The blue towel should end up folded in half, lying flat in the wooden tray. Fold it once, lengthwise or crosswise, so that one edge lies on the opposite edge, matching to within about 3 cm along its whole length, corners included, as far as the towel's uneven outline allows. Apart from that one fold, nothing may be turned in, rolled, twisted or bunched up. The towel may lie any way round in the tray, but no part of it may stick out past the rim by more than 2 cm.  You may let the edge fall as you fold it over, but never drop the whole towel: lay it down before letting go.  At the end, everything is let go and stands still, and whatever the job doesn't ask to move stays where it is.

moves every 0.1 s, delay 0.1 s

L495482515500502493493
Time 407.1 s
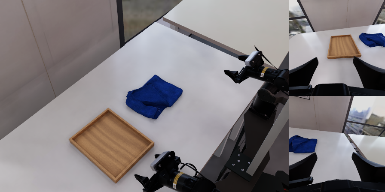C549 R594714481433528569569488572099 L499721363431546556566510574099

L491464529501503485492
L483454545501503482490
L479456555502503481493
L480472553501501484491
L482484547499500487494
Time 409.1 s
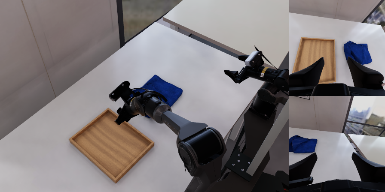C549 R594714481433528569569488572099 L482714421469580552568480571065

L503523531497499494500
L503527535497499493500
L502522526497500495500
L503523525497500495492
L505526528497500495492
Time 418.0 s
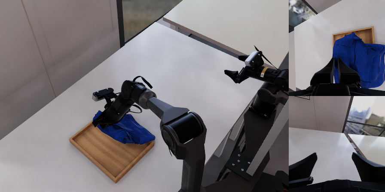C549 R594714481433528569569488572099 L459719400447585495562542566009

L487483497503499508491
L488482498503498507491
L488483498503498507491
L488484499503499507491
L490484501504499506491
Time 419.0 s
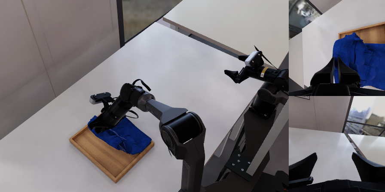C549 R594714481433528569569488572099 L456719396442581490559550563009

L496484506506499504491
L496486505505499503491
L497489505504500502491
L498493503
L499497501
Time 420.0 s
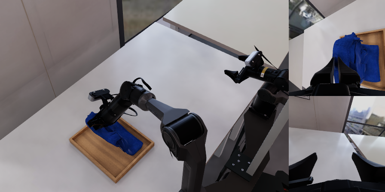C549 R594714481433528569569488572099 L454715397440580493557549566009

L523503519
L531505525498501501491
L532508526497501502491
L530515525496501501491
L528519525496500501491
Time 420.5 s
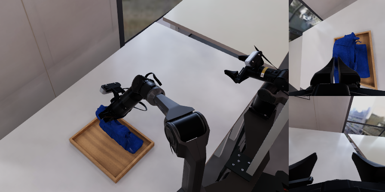C549 R594714481433528569569488572099 L464715407438579496558549565009

L525525524496500501491
L523528523495501501491
L520533520495501501491
L518536517494501501491
L513537511494500502491
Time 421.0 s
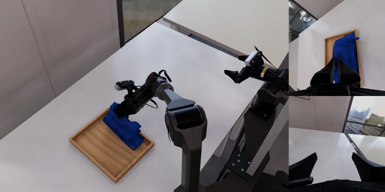C549 R594714481433528569569488572099 L474725417438578495560552561009

L509535507495501502491
L505531505496501501491
L503522501496501501491
L502521498496501500491
L503523497496501500491
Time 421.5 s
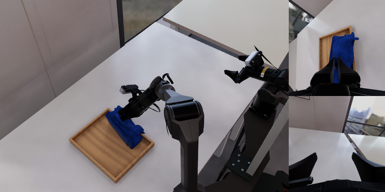C549 R594714481433528569569488572099 L476733420436577493559555559009

L504524497496501499491
L504525496496501499491
L505524496496501499491
L505524496496501499491
L505526496495501498491
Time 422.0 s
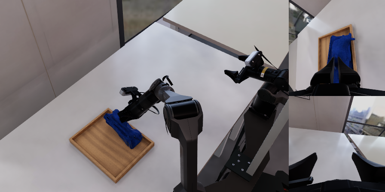C549 R594714481433528569569488572099 L475736420435576493558556559009

L506527496495501498491
L506525496496501497491
L507524496496501497491
L507523496496501497491
L507523496496501497491
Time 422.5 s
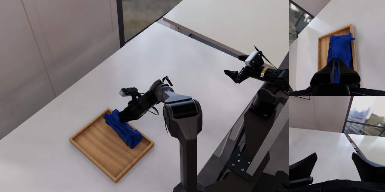C549 R594714481433528569569488572099 L475737420434575492558557559009

L507523495495501497491
L507523495495501497491
L507520496496501497491
L507520496496501497491
L507520495496501497491
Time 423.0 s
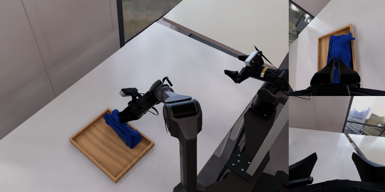C549 R594714481433528569569488572099 L475738421434575492557557559009

L506520495496501497491
L507520495496501497491
L507520495496501497491
L507520495496501497491
L507519495495501497491
L507519495495501497491
L506519495495501497491
L506519495496501497491
L500500500500500500491
hold
L501503499
L501503499
L501503499
L496492493
L491480488498499499491
L486474482498498499491
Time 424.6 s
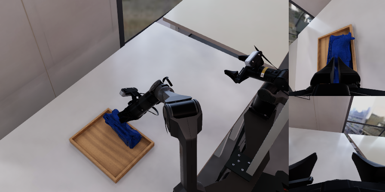C549 R594714481433528569569488572099 L475738421434575493558556559009

L481469478498497500491
L476471473498496502491
L473475470498495502491
L474483470499495502491
L476489472499495502491
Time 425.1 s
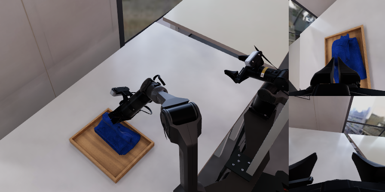C549 R594714481433528569569488572099 L466730412436576490558556559009

L480492478500497502491
L486492485500498503491
L488493488500499503491
L489494489500499503491
L489495489500498503491
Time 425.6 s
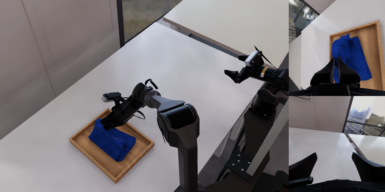C549 R594714481433528569569488572099 L461731407437577488556556561009

L490494489500498503491
L490494490500498502491
L490495490
L490495490500498502491
L492495491
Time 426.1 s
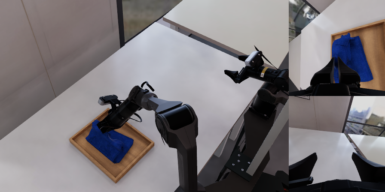C549 R594714481433528569569488572099 L458732404437577488555555562009

L494494492499499503491
L496493493499499503491
L497493494
L497493495
L497492495
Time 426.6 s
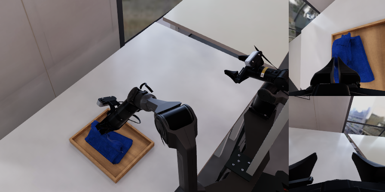C549 R594714481433528569569488572099 L457732404437576488555556562009

L497493495
L498495496
L499497496
L500498498
hold
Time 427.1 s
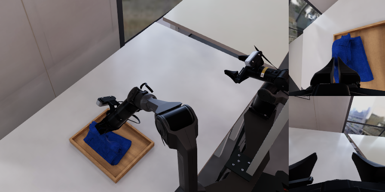C549 R594714481433528569569488572099 L456731403435575487554557562009

hold
hold
hold
L506506508497501502491
L513513516495501504491
L511512515496501503491
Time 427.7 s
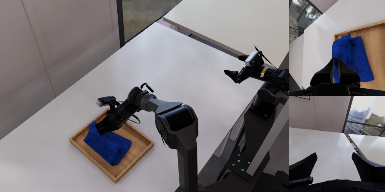C549 R594714481433528569569488572099 L457731403434574485552559562009

L512513517496501503491
L512513518496501503491
L513514519495502503491
L510512515496502501491
L509512513496502500491
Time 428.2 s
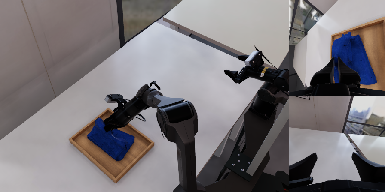C549 R594714481433528569569488572099 L461734408430569482549565558009

L509512511496502500491
L509512510496502500491
L508512509497502500491
L507510508497501500491
L507509508497501501491
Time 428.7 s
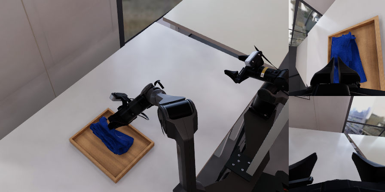C549 R594714481433528569569488572099 L464736412429568481549567555009

L507509510497501501491
L506509509497502500491
L505508506
L504507505
L503507504
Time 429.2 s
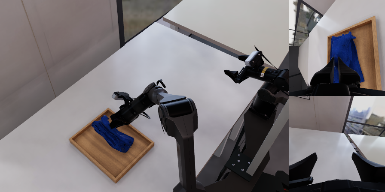C549 R594714481433528569569488572099 L465736413428566479548569554009

L503507504
L503507504
L503506503
L502505502
L502504502
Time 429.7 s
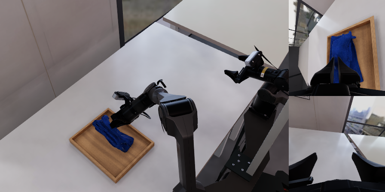C549 R594714481433528569569488572099 L466737414428566479548570554009

L501504501
L501503501
L501503500
L501502500
L501502500
L501502501
L501502500
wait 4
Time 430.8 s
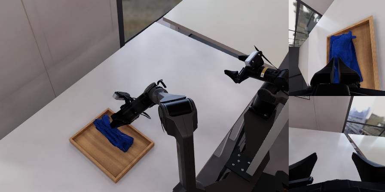C549 R594714481433528569569488572099 L466737414428566479548570553009

L496493494499499501491
L491485489497499503491
L487487485496499504491
L484489482495498505491
L484490481496496506491
L486493484497496506491
L488496485498496505491
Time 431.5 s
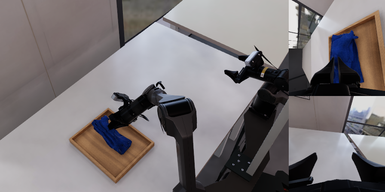C549 R594714481433528569569488572099 L463737412426563478548573548009

L489498486498496505491
L490500487498495504491
L490502487499495504491
L491504487499495504491
L492503488499496503491
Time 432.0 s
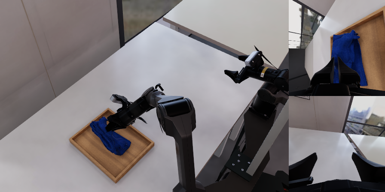C549 R594714481433528569569488572099 L461737410423560477545576546009

L494502490499496502491
L495502491499497501491
L496502492499497501491
L496502492499497501491
L497502492499497501491
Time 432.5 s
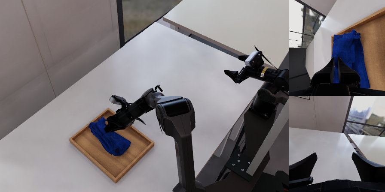C549 R594714481433528569569488572099 L460738409423558476544577547009

L497502493
L499502494
L500502496
L501502498
L501501499
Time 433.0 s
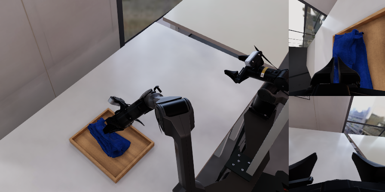C549 R594714481433528569569488572099 L459738407422557474542578547009

hold
hold
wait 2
L501488500507500494509
L501475499513500489500
L500464500518501486500
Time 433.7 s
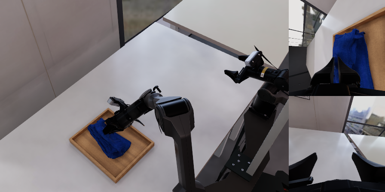C549 R594714481433528569569488572099 L459737406425560474544576549009

L498453503520501487500
L495447505521501490500
L494445505520501492500
L493458506512501500500
L492471505503501507500
